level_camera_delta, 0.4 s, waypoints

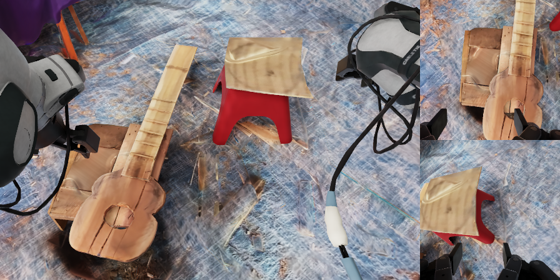R 303 635 587, -25 83 50, 95 30 -2, 59. L -257 621 395, -1 97 23, 100 3 -8, 89. Camera 949, 1 83 56, 100 -1 0

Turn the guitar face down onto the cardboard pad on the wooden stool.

R496537540505503547479 L549544551483506499500
